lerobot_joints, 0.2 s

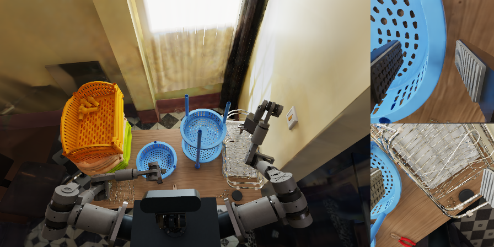R joints -56 94 133 -108 -10 140 16, 452 -409 342, -2 2 -100, -69 -72 0, 81. L joints 50 96 -25 -87 -30 90 -9, 313 150 95, 11 3 -99, -97 -23 -12, 49. Camera -111 -48 1464, 52 1 -86, -3 -100 -3
{"right_j1.pos": -56.4, "right_j2.pos": 93.7, "right_j3.pos": 132.5, "right_j4.pos": -107.7, "right_j5.pos": -10.0, "right_j6.pos": 140.2, "right_j7.pos": 15.5, "right_grip.pos": 100, "left_j1.pos": 50.1, "left_j2.pos": 95.9, "left_j3.pos": -25.0, "left_j4.pos": -86.9, "left_j5.pos": -30.1, "left_j6.pos": 89.9, "left_j7.pos": -9.2, "left_grip.pos": 61}

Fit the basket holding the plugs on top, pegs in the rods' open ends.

{"right_j1.pos": -56.4, "right_j2.pos": 93.7, "right_j3.pos": 132.5, "right_j4.pos": -107.7, "right_j5.pos": -10.0, "right_j6.pos": 140.2, "right_j7.pos": 15.5, "right_grip.pos": 100, "left_j1.pos": 50.4, "left_j2.pos": 96.2, "left_j3.pos": -24.4, "left_j4.pos": -85.4, "left_j5.pos": -29.8, "left_j6.pos": 88.3, "left_j7.pos": -8.9, "left_grip.pos": 62}
